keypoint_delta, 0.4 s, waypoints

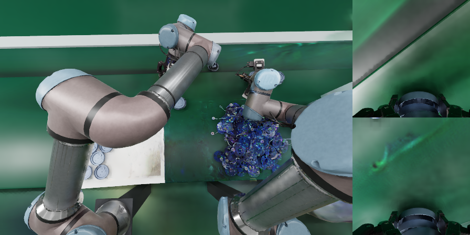R 423 704 414, 31 83 46, -83 0 56, 63. L -51 706 402, -34 84 -43, 79 0 -61, 63. Camera 723, 1 96 29, 100 -1 0

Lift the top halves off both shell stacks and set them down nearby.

R501504500519501484477502512 L497503500522501486482502515
